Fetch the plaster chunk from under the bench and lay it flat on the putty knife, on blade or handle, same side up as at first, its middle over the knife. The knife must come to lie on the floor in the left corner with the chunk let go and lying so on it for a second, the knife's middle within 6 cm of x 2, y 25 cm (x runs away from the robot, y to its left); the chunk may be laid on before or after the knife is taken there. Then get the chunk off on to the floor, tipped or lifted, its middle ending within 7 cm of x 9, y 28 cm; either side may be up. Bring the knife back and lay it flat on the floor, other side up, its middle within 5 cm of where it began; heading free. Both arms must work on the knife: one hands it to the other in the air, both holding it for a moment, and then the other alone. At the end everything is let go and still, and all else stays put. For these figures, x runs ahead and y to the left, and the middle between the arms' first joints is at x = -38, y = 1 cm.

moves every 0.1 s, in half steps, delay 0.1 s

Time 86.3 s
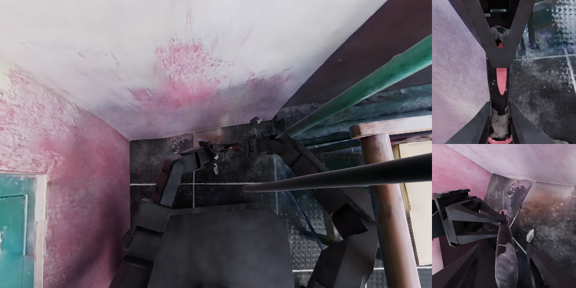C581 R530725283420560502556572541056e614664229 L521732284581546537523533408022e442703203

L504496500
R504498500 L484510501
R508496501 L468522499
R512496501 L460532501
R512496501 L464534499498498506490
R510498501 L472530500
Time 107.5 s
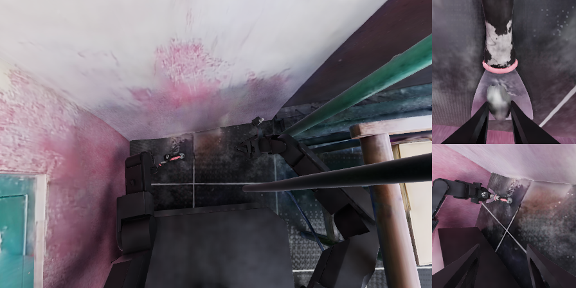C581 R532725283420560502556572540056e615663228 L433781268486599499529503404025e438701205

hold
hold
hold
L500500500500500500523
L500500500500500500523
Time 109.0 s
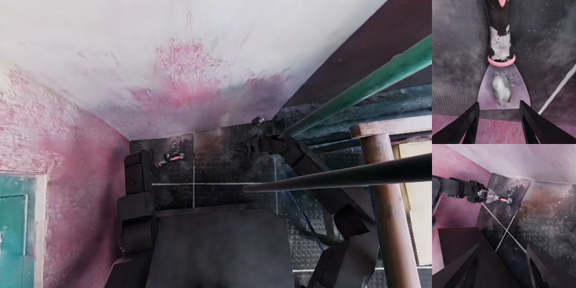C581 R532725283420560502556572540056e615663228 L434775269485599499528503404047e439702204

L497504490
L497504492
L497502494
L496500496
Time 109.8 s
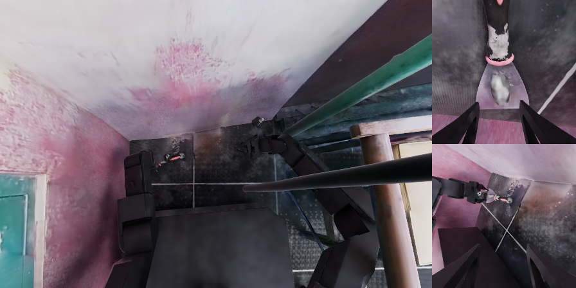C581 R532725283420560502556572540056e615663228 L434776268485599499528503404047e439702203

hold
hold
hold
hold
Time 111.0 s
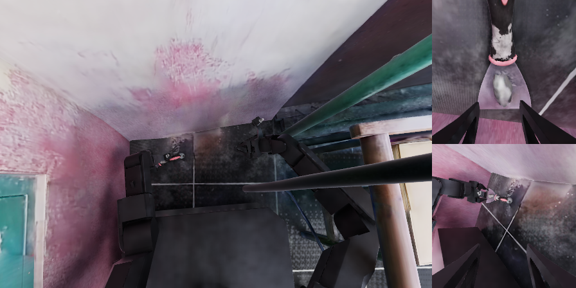C581 R532725283420560502556572540056e615663228 L434776269485599501529505404047e439702203

L505520492
L502516498
L498512506
L498514504
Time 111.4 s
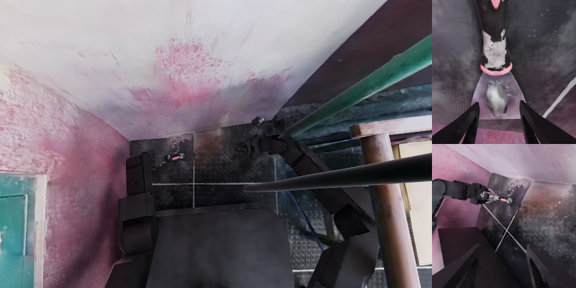C581 R532725283420560502556572540056e615663228 L435780268487599500530503405047e439702204

L496514500
L492508497
L492502501
L490498505
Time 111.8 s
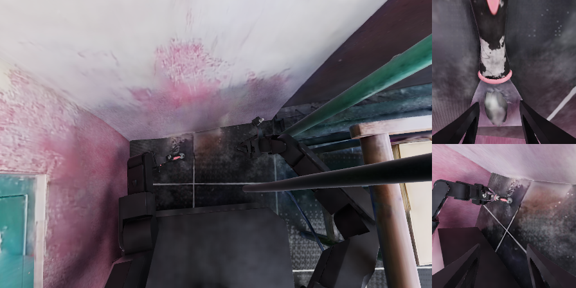C581 R532725283420560502556572540056e615663228 L436782268488599499530503405047e439702205

L492498505
L492500503
L494500501
hold
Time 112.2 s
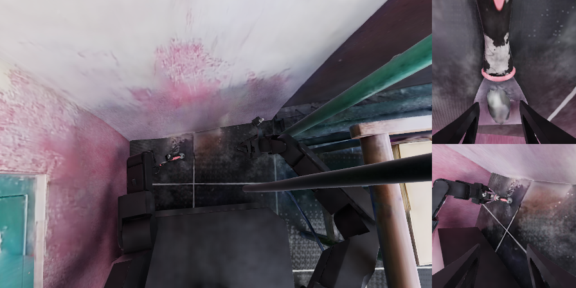C581 R532725283420560502556572540056e615663228 L435782268487599499529503404047e438701205

hold
hold
hold
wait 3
L500500500500500500469
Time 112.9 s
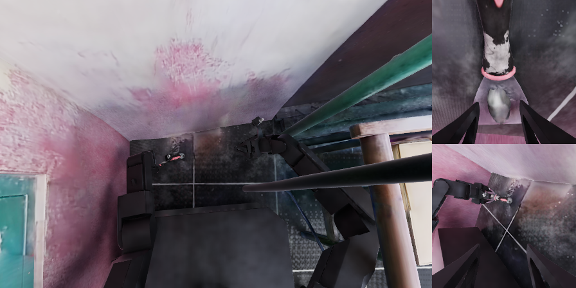C581 R532725283420560502556572540056e615663228 L435782268487599499529502404047e438701205

L500500500500500500469
L500500500500500500482
L500500500500500500492
L500500500500500500492
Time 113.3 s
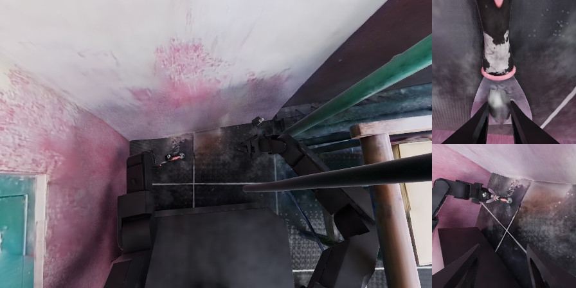C581 R532725283420560502556572540056e615663228 L435782268487599499529502404025e438701206

L500500500500500500491
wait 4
L499488510502498500490
L496478520
L494478546506498499490
L493480566508496499490
L490488547
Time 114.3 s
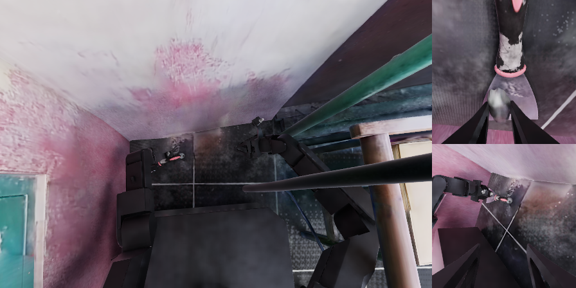C581 R532725283420560502556572540056e615663228 L434778276487599502530506405025e437699210

L494504526500498498490
L497518514
L496520506496498498490
L497510514
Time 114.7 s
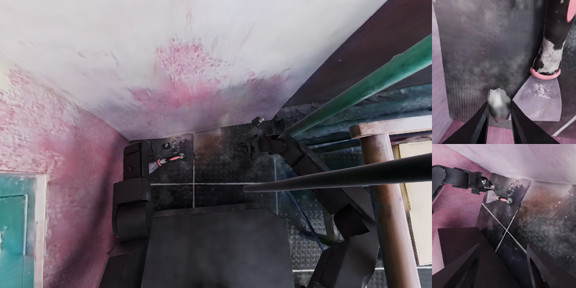C581 R532725283420560502556572540056e615663228 L433779281489599503531506405025e435694218

L497508512
L500514502
L500520494
L501520492
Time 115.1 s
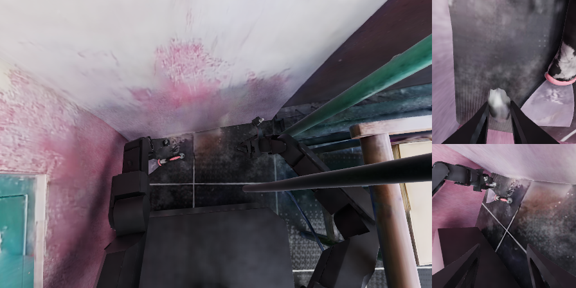C581 R532725283420560502556572540056e615663228 L432781284489599504532507405025e434690223

L498518496498500500490
L498512496e497490510
L499506492
L511504493
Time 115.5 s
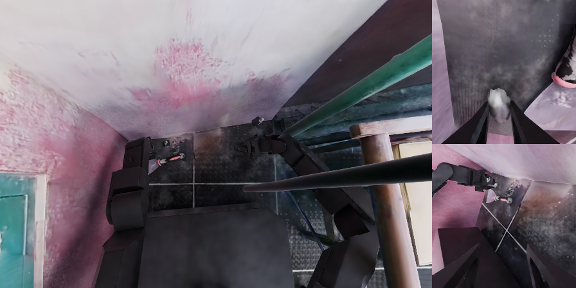C581 R532725283420560502556572540056e615663228 L431783284487599503530507405025e434687227

L508502497
L508502503
L508502503
L508502499
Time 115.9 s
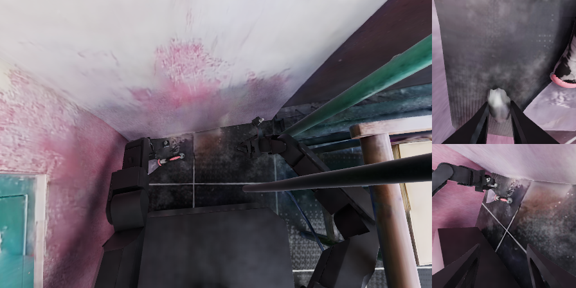C581 R532725283420560502556572540056e615663228 L431783284487599503531507405025e434687227

L506502499
hold
hold
hold
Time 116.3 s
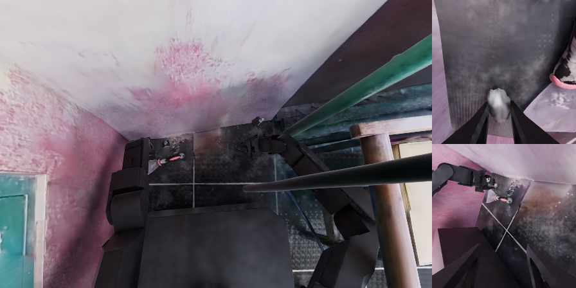C581 R532725283420560502556572540056e615663228 L431783284488599503531507405025e434687226

hold
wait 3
L500500500500500500518
L500500500500500500518
L500500500500500500513
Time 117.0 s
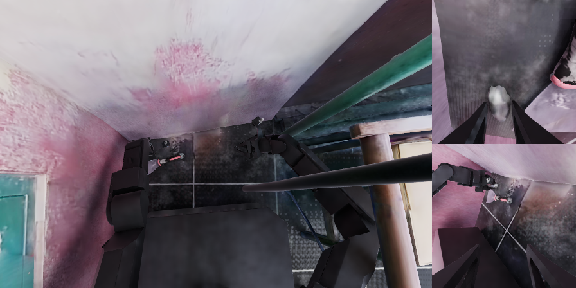C581 R532725283420560502556572540056e615663228 L431783284488599503531507405034e434687226

hold
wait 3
L506480499502500498500
L510460497502500494500
L526462502511500483500
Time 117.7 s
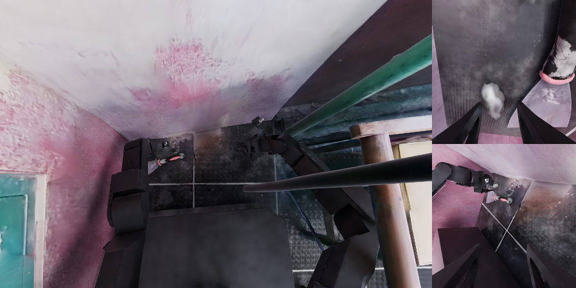C581 R532725283420560502556572540056e615663228 L431781280490600500532503405041e434691222

L552468506514502471500
L568478498515504465500
L576492482513504461500
L566502473509504465500
